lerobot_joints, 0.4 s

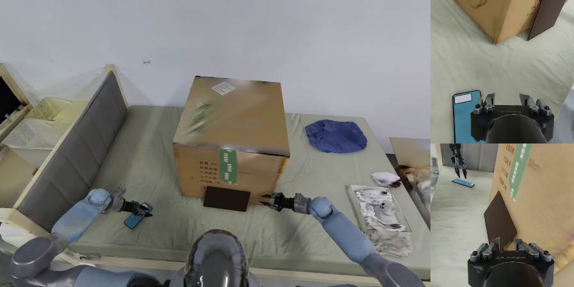R joints -146 -10 100 99 54 5 -41, 493 -217 189, 38 76 -54, 93 -30 23, 30. L joints 118 9 -62 -86 -66 22 53, 427 379 81, 20 -58 -79, -71 -65 29, 53. Camera -90 6 1241, 67 3 -74, 7 -100 2
{"right_j1.pos": -146.3, "right_j2.pos": -10.3, "right_j3.pos": 99.5, "right_j4.pos": 99.3, "right_j5.pos": 54.2, "right_j6.pos": 4.5, "right_j7.pos": -40.9, "right_grip.pos": 29, "left_j1.pos": 118.0, "left_j2.pos": 9.1, "left_j3.pos": -62.3, "left_j4.pos": -86.5, "left_j5.pos": -65.9, "left_j6.pos": 21.8, "left_j7.pos": 52.7, "left_grip.pos": 51}

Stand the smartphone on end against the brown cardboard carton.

{"right_j1.pos": -146.3, "right_j2.pos": -10.3, "right_j3.pos": 99.5, "right_j4.pos": 99.3, "right_j5.pos": 54.2, "right_j6.pos": 4.5, "right_j7.pos": -40.9, "right_grip.pos": 29, "left_j1.pos": 112.4, "left_j2.pos": -6.5, "left_j3.pos": -65.2, "left_j4.pos": -94.1, "left_j5.pos": -51.4, "left_j6.pos": 32.6, "left_j7.pos": 44.9, "left_grip.pos": 91}
